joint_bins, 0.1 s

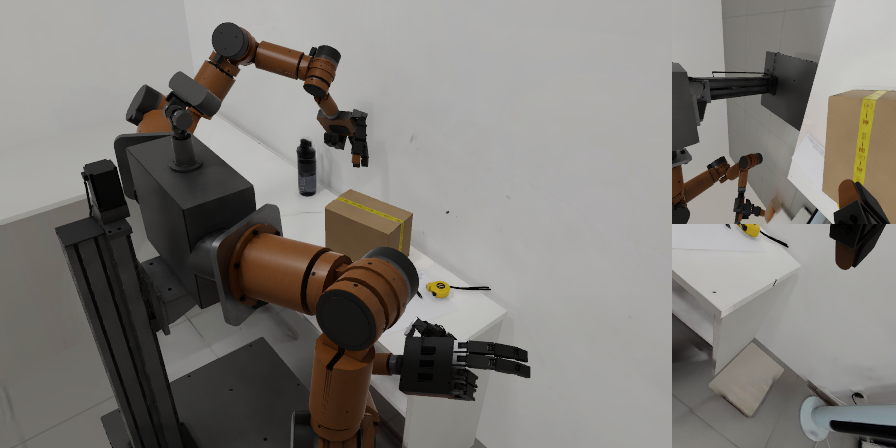R joints 85 -99 54 69 -105 -126 -43, 336 -542 194, 78 2 -63, -2 100 1, 150, tips -94 -46 167, -184 -207 115, -161 -231 111, -37 -90 43, -19 -109 35. L joints -53 75 -127 72 -112 -71 86, 579 251 306, -42 -60 -69, 18 69 -70, 151, tips -94 46 167, -183 208 115, -159 231 112, -37 90 42, -18 109 36. Camera -448 -1066 1190, 49 67 -56, 81 -59 0

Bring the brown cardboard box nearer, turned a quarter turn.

128 128 128 128 128 128 128 255 128 128 128 128 128 128 128 128 128 128 128 128 128 128 128 129 141 131 128 128 136 138 255 128 128 128 128 128 128 128 128 128 128 128 128 128 128 128
